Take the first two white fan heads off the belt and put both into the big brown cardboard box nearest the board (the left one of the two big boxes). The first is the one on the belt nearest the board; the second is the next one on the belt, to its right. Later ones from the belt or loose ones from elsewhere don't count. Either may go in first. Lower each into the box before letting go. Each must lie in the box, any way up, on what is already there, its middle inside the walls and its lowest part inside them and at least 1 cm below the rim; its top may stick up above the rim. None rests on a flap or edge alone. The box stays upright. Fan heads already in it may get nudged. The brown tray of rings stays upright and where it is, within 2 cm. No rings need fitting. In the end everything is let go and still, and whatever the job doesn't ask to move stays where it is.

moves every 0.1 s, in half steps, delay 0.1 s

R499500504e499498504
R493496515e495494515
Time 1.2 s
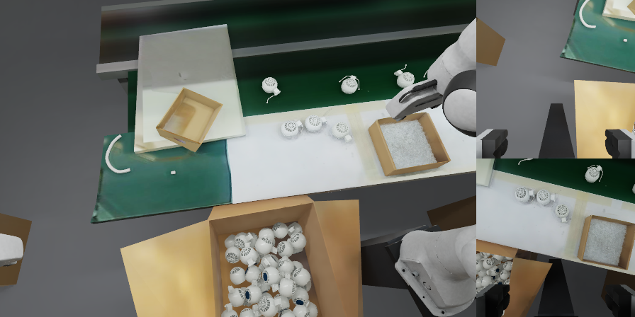C569 R604649335500600499594500534079e644561228 L384646251499600499594501534078e423562143

R483494532502498501500e489486534
R471492556504496501500e481476559
R457494579504494501500e471468589
R444500601502492501500e459462617
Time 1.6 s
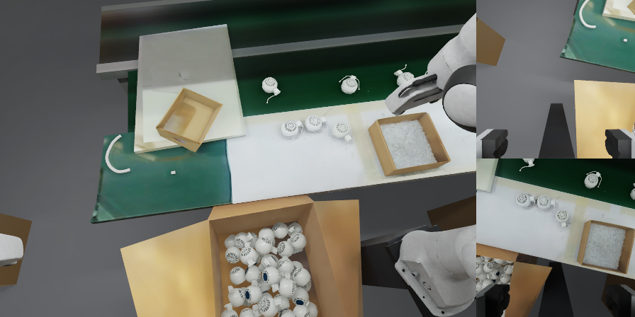C569 R601646341499600503594500535079e642559234 L384646251499600499594501534078e423562143

R432508623502488501500e448462645
R420520642502488501500e438466669
R410534660502486501500e428476689
R402550672502486501500e419490703
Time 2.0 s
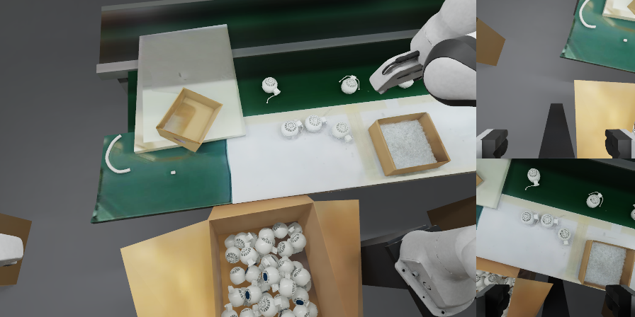C569 R591646359496600508592500539079e636556251 L384646251499600499594501534078e423562143

R394566682504484501500e411508713
R386586688504484501500e405530719
R381606688506484502500e401552720
R376628685506484502500e397576717
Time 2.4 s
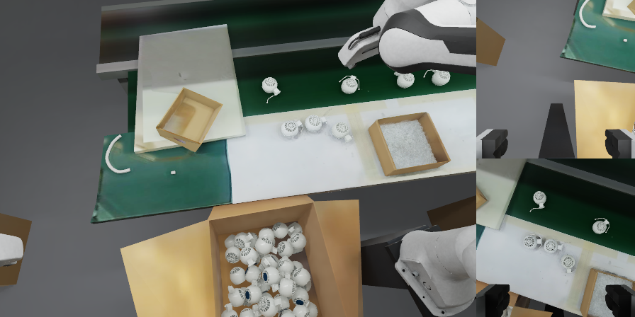C569 R576655382494599512589501545079e624559277 L384646251499600499594501534078e423562143

R376648678508484502500e396600708
R379664669508484501500e396622695
R383678657508484501500e398642681
R390688643510484501500e405658662
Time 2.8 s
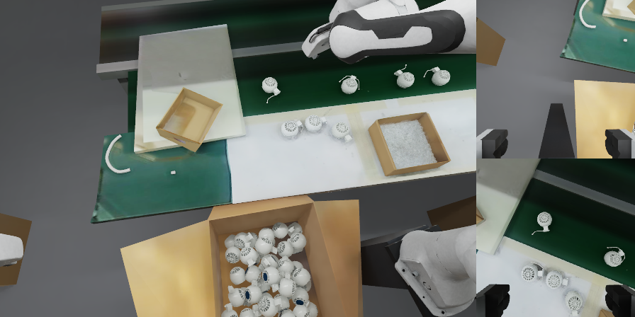C569 R561673401491598515587501550079e613570299 L384646251499600499594501534078e423562143

R399696629510484501500e411670643
R409698611513484500500e418676622
R417696593513484500500e427680602
R426688577513486500500e435676582
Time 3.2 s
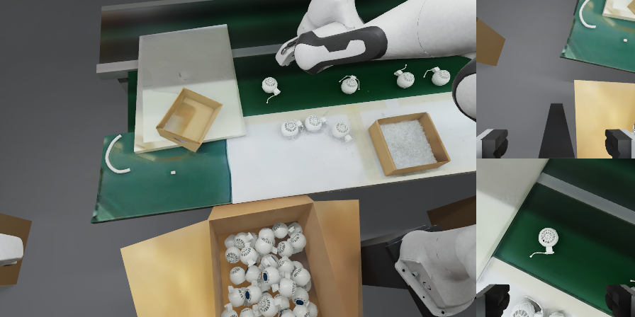C569 R548700415488598518583500555079e602590317 L384646251499600499594501534078e423562143

R435676563513486500500e445670564
R447660552513488500500e454660550
R457642541513488500500e463644536
R466620533511490499500e472624527
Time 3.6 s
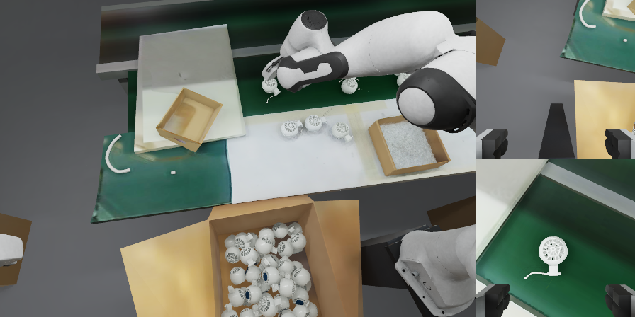C569 R540723420486597521581499559079e596609325 L384646251499600499594501534078e423562143

R472594527509492499500e480602517
R480566523509492499500e486576510
R487538521507494498500e490550505
R492520516507494498500
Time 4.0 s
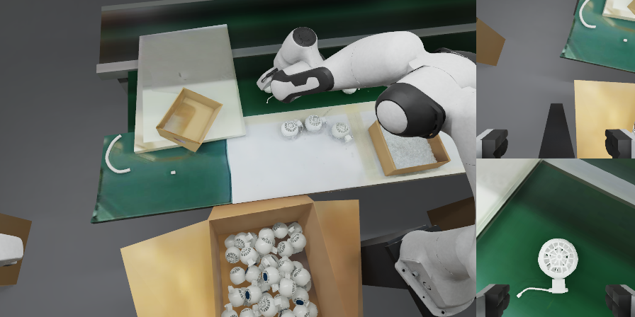C569 R537734421485596523579498561079e593620328 L384646251499600499594501534078e423562143

R495512515505496497500
R496510511505496497500
R499512508
R500514506
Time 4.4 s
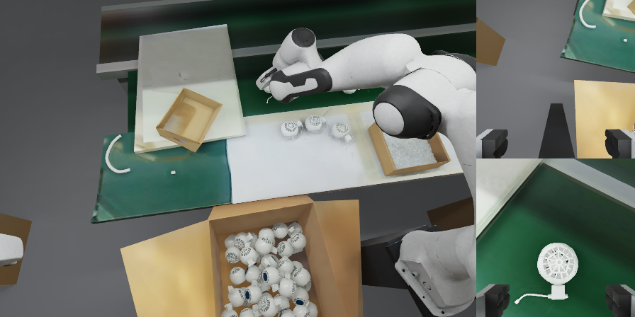C569 R537734422485596524579497561079e593622328 L384646251499600499594501534078e423562143

R501514504
R499510504
R499504504
hold
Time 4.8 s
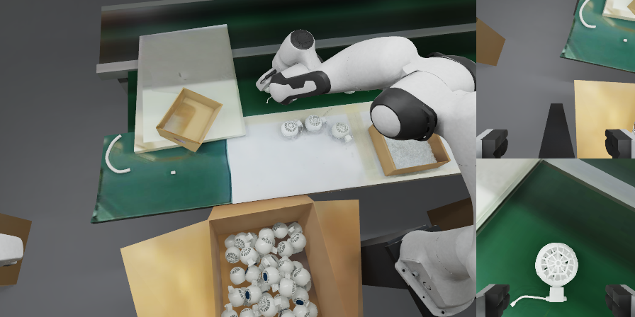C569 R537736422486596524578496562079e592623328 L384646251499600499594501534078e423562143

hold
hold
hold
hold
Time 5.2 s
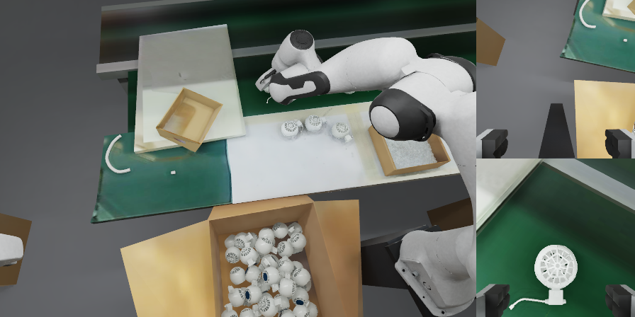C569 R537736423486596525578496562079e592625328 L384646251499600499594501534078e423562143

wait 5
R493526508
R488548517
R484558522
R482568523
R482566523
R482558523
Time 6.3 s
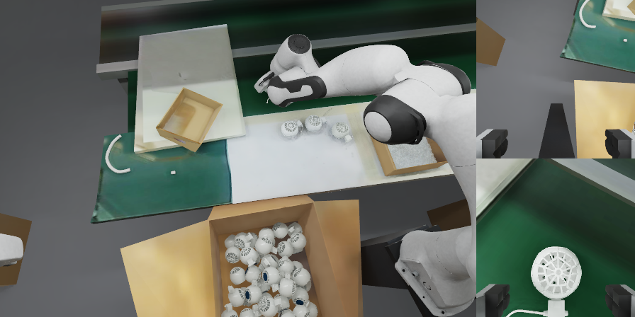C569 R535744425486596525578495562079e592634328 L384646251499600499594501534078e423562143

R484548522
R485538520
R486530517
R489526515
